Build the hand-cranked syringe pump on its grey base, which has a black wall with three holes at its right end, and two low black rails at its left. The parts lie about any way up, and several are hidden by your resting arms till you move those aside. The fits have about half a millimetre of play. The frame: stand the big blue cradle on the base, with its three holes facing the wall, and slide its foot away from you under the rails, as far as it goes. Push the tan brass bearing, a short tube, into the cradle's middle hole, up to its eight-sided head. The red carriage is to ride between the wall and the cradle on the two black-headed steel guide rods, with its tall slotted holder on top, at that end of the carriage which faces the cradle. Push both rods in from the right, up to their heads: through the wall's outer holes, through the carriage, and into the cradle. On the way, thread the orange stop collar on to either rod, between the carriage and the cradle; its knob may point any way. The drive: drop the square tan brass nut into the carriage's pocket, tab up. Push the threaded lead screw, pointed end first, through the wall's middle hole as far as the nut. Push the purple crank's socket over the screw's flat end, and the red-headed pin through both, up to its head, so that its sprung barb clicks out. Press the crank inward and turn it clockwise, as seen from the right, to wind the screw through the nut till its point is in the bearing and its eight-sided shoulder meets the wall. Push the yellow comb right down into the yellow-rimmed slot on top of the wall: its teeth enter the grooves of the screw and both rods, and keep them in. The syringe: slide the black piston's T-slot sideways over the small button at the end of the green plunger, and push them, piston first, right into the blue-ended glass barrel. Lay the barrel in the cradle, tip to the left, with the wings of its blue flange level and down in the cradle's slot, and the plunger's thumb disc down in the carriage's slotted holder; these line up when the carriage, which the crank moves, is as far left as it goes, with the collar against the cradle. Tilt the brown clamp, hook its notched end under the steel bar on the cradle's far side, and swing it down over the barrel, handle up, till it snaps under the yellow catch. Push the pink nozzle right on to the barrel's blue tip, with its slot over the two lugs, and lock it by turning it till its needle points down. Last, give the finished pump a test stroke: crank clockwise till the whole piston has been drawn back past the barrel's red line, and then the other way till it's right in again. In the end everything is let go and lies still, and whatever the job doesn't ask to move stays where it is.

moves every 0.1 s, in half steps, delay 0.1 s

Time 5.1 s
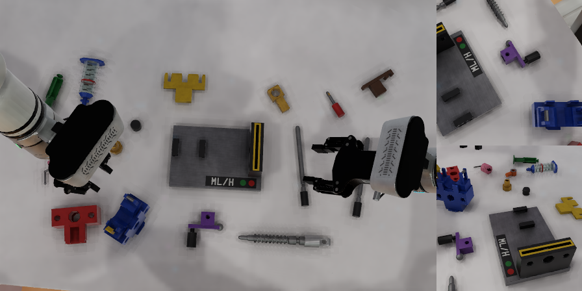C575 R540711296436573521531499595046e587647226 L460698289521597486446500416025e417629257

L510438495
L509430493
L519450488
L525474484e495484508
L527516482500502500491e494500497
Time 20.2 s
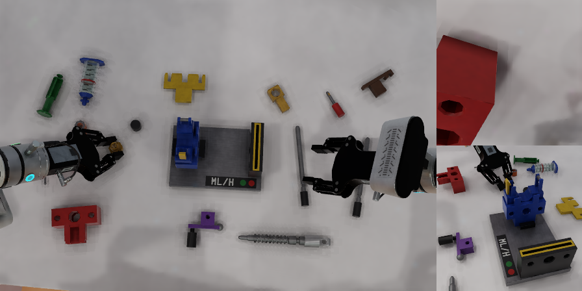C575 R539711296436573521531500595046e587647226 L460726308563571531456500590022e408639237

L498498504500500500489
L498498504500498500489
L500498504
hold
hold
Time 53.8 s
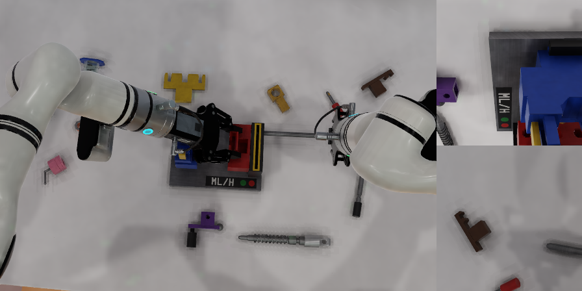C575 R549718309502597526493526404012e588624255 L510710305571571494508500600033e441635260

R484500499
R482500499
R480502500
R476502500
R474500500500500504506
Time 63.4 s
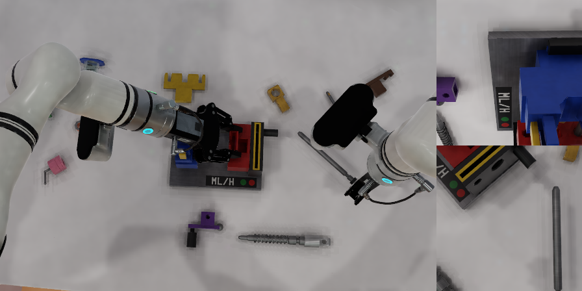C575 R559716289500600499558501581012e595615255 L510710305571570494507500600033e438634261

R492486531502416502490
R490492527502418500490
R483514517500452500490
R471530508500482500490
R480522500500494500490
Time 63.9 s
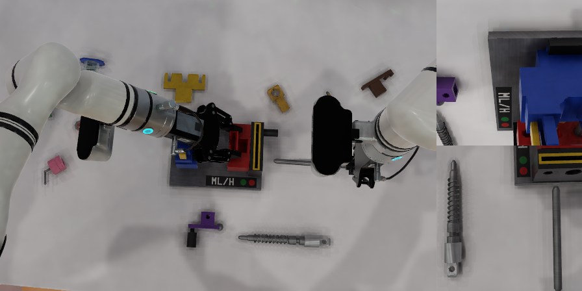C575 R556717295500600500507500600012e591614259 L510710305571570494507500600033e438634261

R490506501
hold
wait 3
R492500501
R486500501500500502490
R482500499
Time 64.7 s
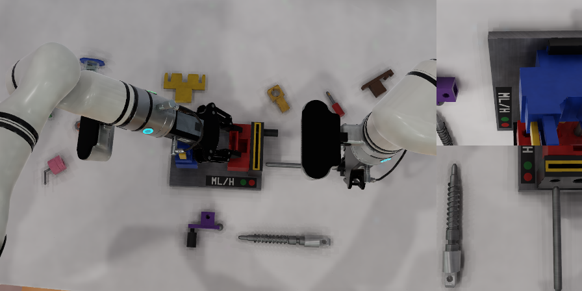C575 R553718295500600500506500600012e588615260 L510710305571570494507500600033e438634261

R482500499
R480500500
R484500501
R484500501
R482498501
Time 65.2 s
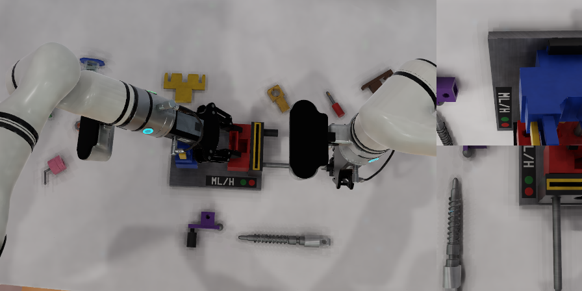C575 R550718295499600500506500600012e586616261 L510710305571570494507500600033e438634261

R482498501
R482500501
R482500501
R482500501
R482500501500500500504
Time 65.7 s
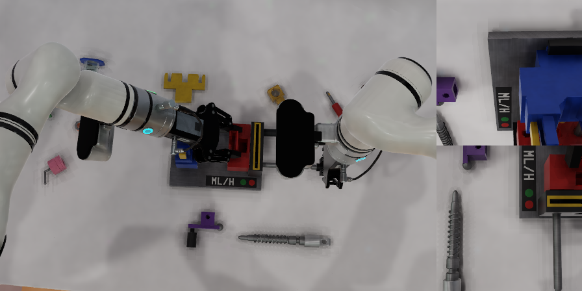C575 R545718296500600500506500600012e582616262 L510710305571570494507500600033e438634261

R482498501
R488498501
R488500501500500500506
R488500501
R488500501
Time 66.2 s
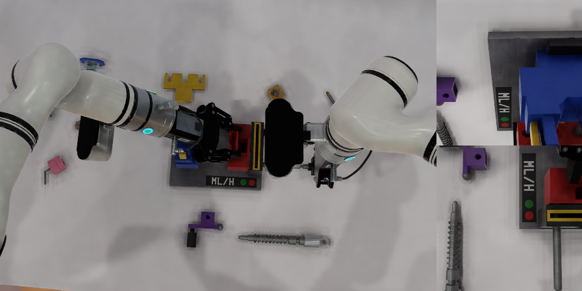C575 R542718296500600500506500600012e580616263 L510710305571570494507500600033e438634261

R488500501
R486500501
R484498501
R488498501
R494500500
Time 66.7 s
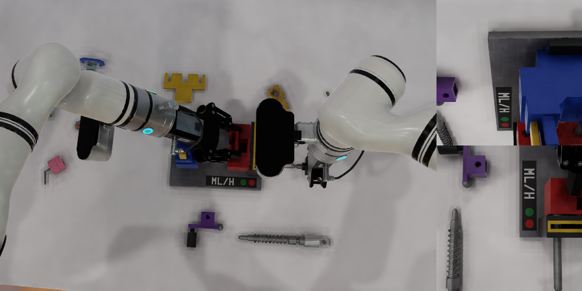C575 R540718296500600500506500600012e578617263 L510710305571570494507500600033e438634261

hold
hold
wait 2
L500500500500500500514
L500500500500500500509
L500500500500500500505
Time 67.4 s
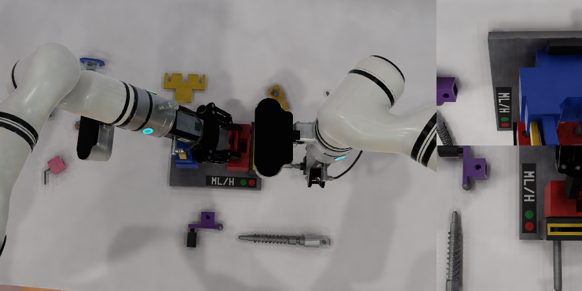C575 R539718296500600500506500600012e578617263 L510710305571570494507500600042e438634261

hold
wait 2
L500478500
L500454500
L474448506493488509500
L451454510483476517500
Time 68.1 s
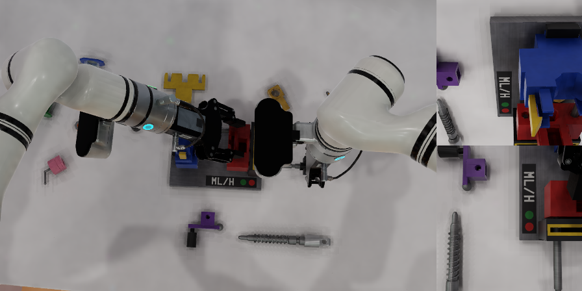C575 R539718296500600500506500600012e578617263 L510702305570572495503504600042e434633260

L421462519476456526500
L402464524471440533500
L394480525471434535500
L398492524473430534500
L403500520477428532500
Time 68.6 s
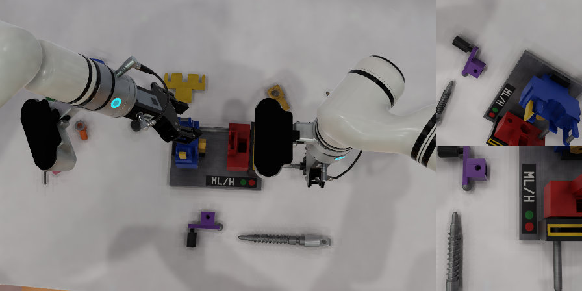C575 R539718296500600500506500600012e578617263 L487695310548588505446524581042e424630260

L407502522481426532500
L409508522486424529500
L411510521492422527500
L411520519496420524494
L409528520500420522494
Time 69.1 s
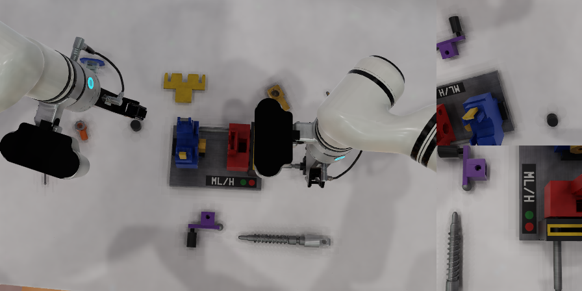C575 R539718296500600500506500600012e578617263 L464698316515597518402512518040e422629260

L411548517503428518495
L411564517505434518500
L429562512505452512500
L455548510507470507500
L476526504504484504500
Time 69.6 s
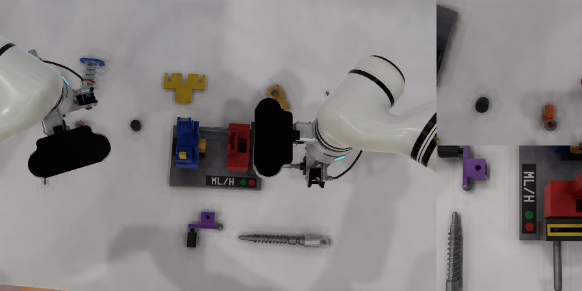C575 R539718296500600500506500600012e578617263 L444710320491597524406500466036e423633257

L496508498
hold
hold
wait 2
L505520494500500500494
L509540485500500500494
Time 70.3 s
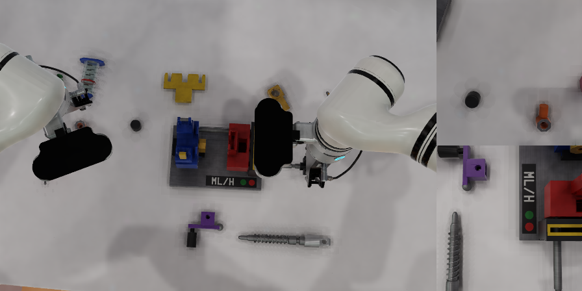C575 R539718296500600500506500600012e578617263 L443712320490596525406500465035e424635255

L507558483498500498493
L501564492
L500552498
L502538502
L502518502500502500479
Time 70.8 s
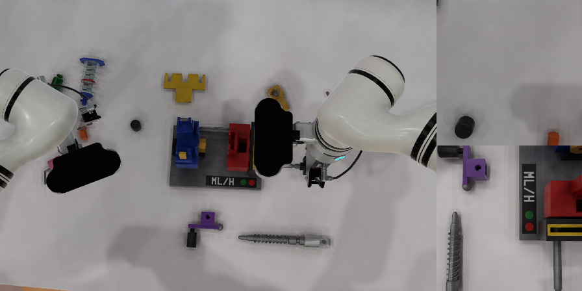C575 R539718296500600500506500600012e578617263 L444726318491597524407500464028e426639252

L502504502500502500479
L504498502502502500487
L502498502502500500491
L500500500500500500491
L500502500500500500491
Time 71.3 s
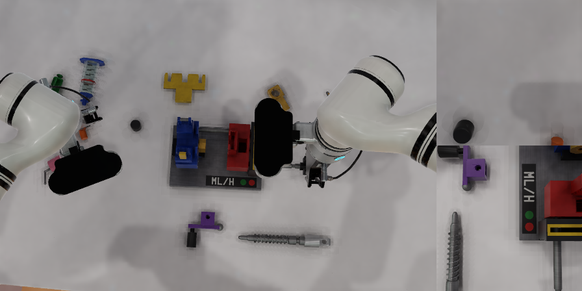C575 R539718296500600500506500600012e578617263 L444726318491597524406500465017e427639252

hold
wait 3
L502480500
L502462500500502500490
L513466493498518500490
L529478484496532500490
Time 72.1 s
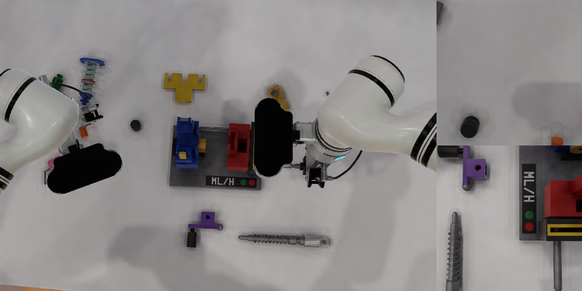C575 R539718296500600500506500600012e578617263 L446721318493597525404500470017e425639252

L554490467496552500490
L567494460496570500490
L575498456496574500490
L575496460500574500490
L569498464504566498490
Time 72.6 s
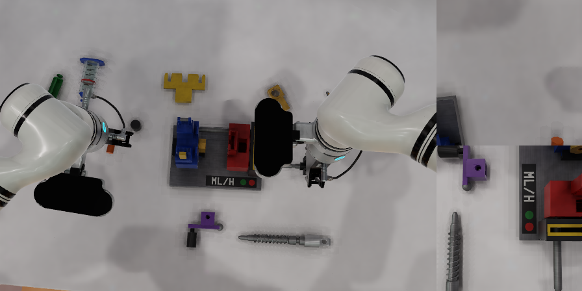C575 R539718296500600500506500600012e578617263 L464719308507597523405500531017e423639251

L556500469504554498490
L531518481502532500490
L513534493500512500490
L502534496
L502526498
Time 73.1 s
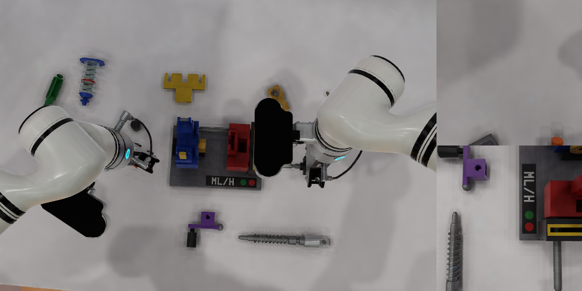C575 R539718296500600500506500600012e578617263 L472724304514597521416500554017e423640250

L500514500
L498506498
hold
hold
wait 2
L498500500500502500514
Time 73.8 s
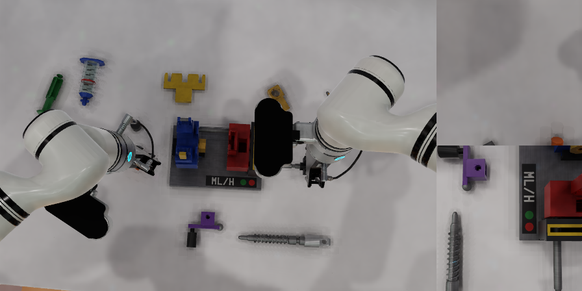C575 R539718296500600500506500600012e578617263 L472726304514597521416500554017e424640249

L500500500500500500511
L498500500500500500509
hold
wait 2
L500478498
L498456496
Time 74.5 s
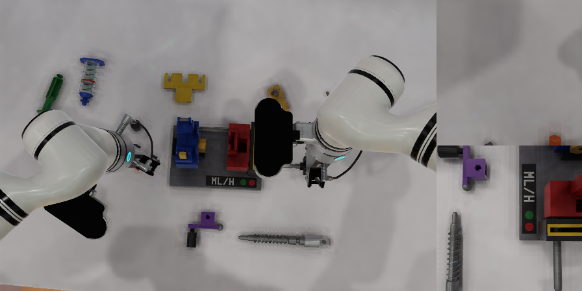C575 R539718296500600500506500600012e578617263 L472725304514597521417500555027e423641248

L491452489503470488500
L485456483506442475500
L476476474504432470500
L478486476501428466500
L484494475501428462500
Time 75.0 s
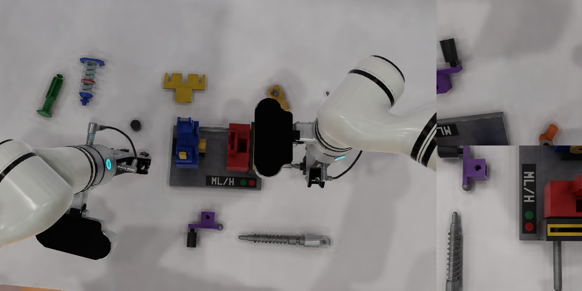C575 R539718296500600500506500600012e578617263 L469715300522592533403519512027e418645233

L488494479501428458500
L488498479496430454500e505518393
L488498481496430452500e508506399
L484498481496434452500
L486500481494436448500
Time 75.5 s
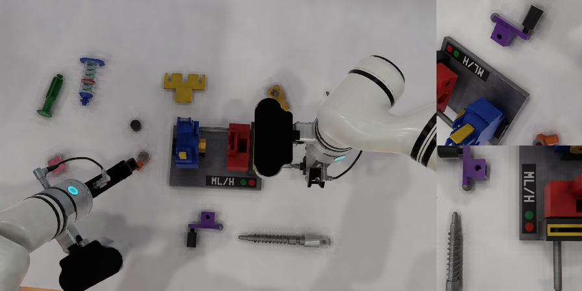C575 R539718296500600500506500600012e578617263 L466714295531583547424551460027e419650209

L487500483491436445500
L489500483489436443500e514484425
L487502483487440441500e499478438
L484504481489444443500
L480506482487444439505
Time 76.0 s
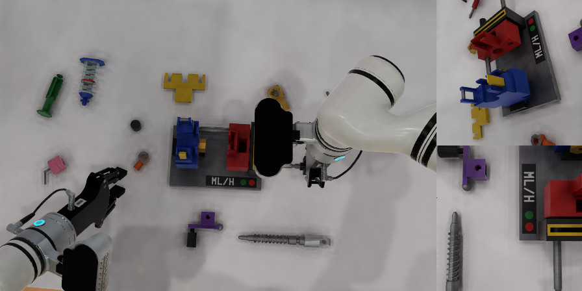C575 R539718296500600500506500600012e578617263 L463714290541567561496569427027e424647189

L483504483485446435505e487478465
L481504484482450433505e484482477
L480508482482454433500
L482512481482456429500
L488514481482458427500
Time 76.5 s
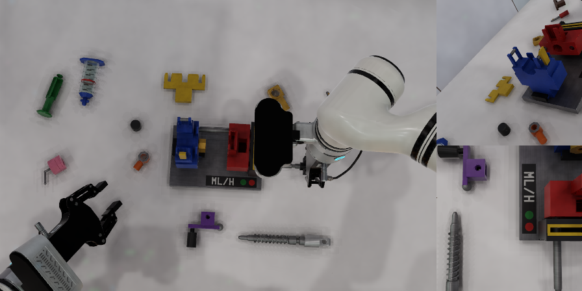C575 R539718296500600500506500600012e578617263 L459716285548551572562539432032e426645183

L490518481482464429500
L489520483482470433500e497518534
L496506496493484462500e490510523
L498494506501496490500
L504496504
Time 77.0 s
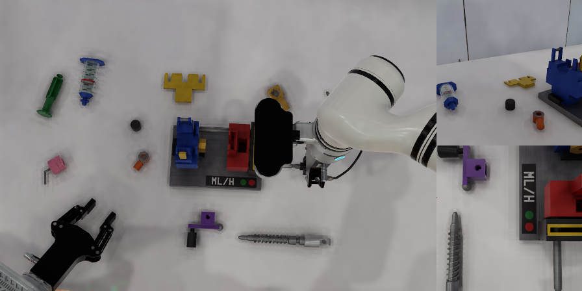C575 R539718296500600500506500600012e578617263 L457720282551538577584500445032e429648186

hold
hold
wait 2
L511498517
L523496534
L543492557
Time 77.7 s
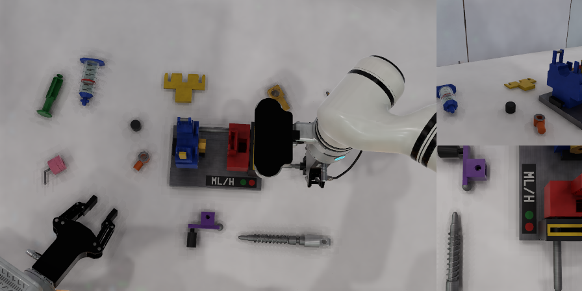C575 R539718296500600500506500600012e578617263 L459720285551538577584500445032e429649189

L550494570500502500500
L552492572500504500495e490514545
L550492570500504500495e486512547
L533510554
L523526540
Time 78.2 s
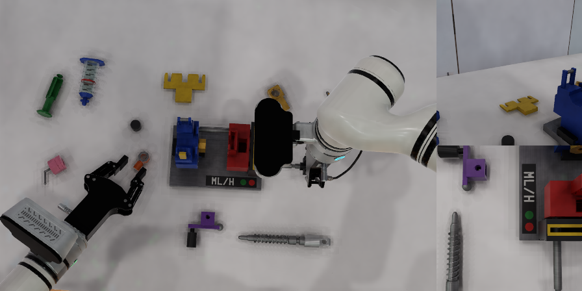C575 R539718296500600500506500600012e578617263 L469719300552538576582500443029e429652197

L518528527
L520518520
L509510509502500498478
L506500505502500498478e493500509
L502498502500500500487e490498501
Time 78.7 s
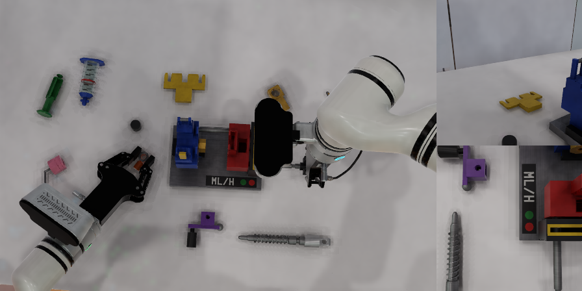C575 R539718296500600500506500600012e578617263 L473724305553537576582500443016e432654205

L496502500498500500491
L496502500500500500491
L498502500500500500491
hold
hold
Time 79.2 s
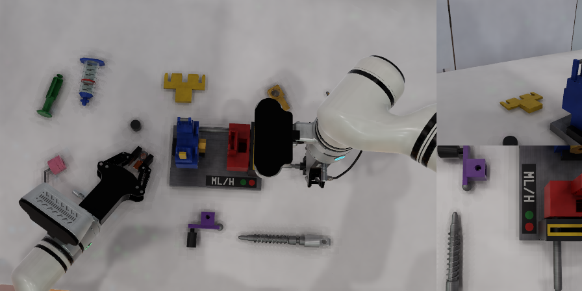C575 R539718296500600500506500600012e578617263 L473725305553538576582500443016e430654205

hold
hold
L500474500498502504490
L498450500497504508490
L482450495489520533490
L473476492487520535490
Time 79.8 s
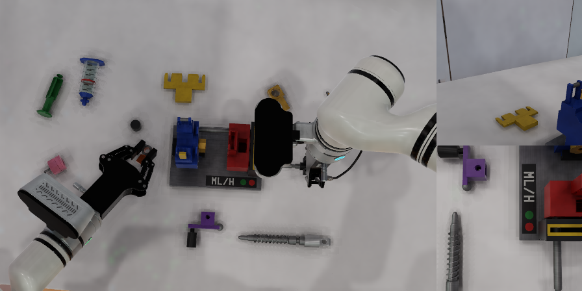C575 R539718296500600500506500600012e578617263 L475717304555546570579500438016e420647208

L478470502495530541490
L474478498491524535490
L455448514490540551490e414286742
L449444512479552562490
L450422524477568564490e560234714
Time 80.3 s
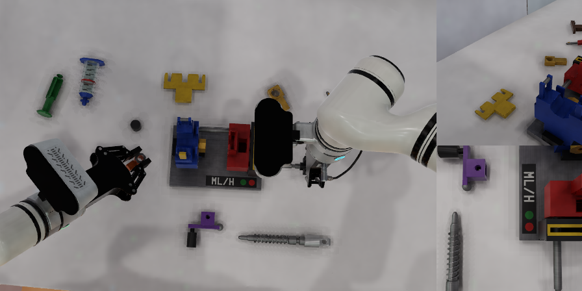C575 R539718296500600500506500600012e578617263 L473710299555571545554512416016e396617239

L442412531479578566490e586276639
L456420530497592558490e564372567
L484442519509592539490
L499476486506586526490
L511478493511586517490
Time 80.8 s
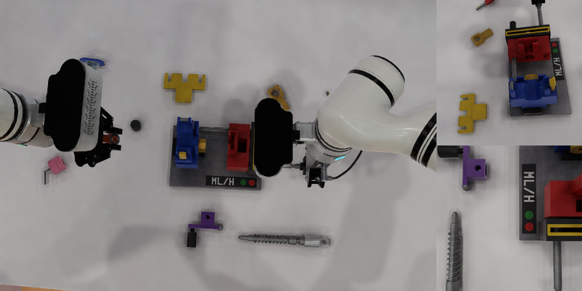C575 R539718296500600500506500600012e578617263 L466696303538592507476518405017e407587264

L514482495513586511490e517536515
L516482495515586507490e519538514
L511492489514586505490
L513490491516586503490
L522488496520584498490
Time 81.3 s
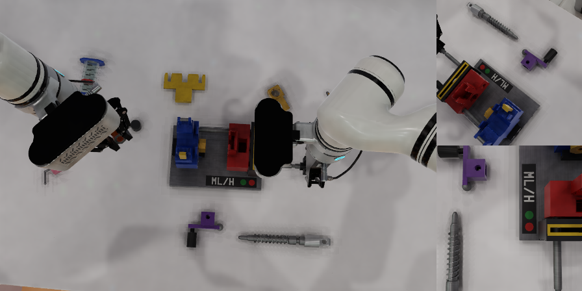C575 R539718296500600500506500600012e578617263 L469691301532595493414526456017e413592268

L522492496522584496490
L524496498524584494490
L524498498526582494490
L526500498529580492490
L530500498531580491490e496522496
